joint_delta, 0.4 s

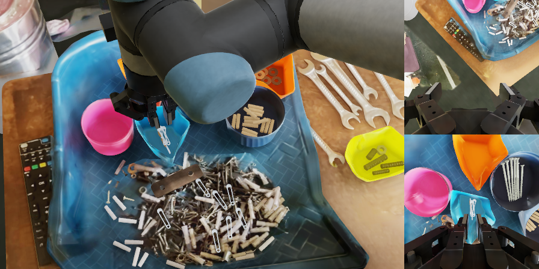R joints -159 -72 107 -125 -90 11, 465 46 95, 0 0 -100, 18 -98 0, 13. L joints -204 -116 115 -90 -90 17, 335 277 305, 0 0 -100, -66 -75 0, 85. Camera 84 58 742, 46 -9 -88, -19 -98 0

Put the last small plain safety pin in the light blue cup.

R520383666451500581499
